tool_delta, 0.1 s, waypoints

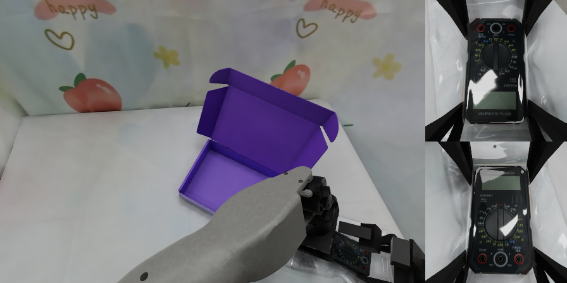R 362 514 13, -53 81 26, 45 0 89, 67. L 277 513 58, 50 83 -25, -45 0 -89, 67. Camera 540, 4 85 52, 100 -5 0

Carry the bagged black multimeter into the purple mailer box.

R508500491500501500490 L505500490499501500490
